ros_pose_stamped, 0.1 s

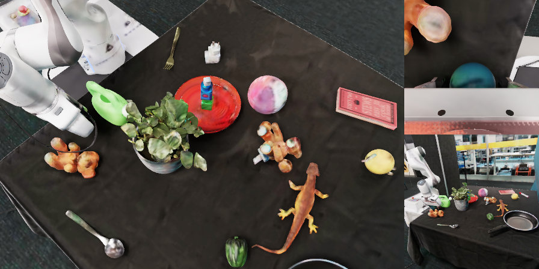R 235 -264 33, -2 21 -98, -100 -9 0, 79. Camera 784 -331 758, -30 33 -89, 75 67 0
pose: {position: {x: 0.2355, y: -0.2638, z: 0.0325}, orientation: {x: -0.733, y: 0.672, z: 0.079, w: 0.071}}
gripper: {position: 0.0794}

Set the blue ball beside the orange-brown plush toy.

pose: {position: {x: 0.2344, y: -0.2643, z: 0.0951}, orientation: {x: -0.731, y: 0.674, z: 0.078, w: 0.072}}
gripper: {position: 0.0802}
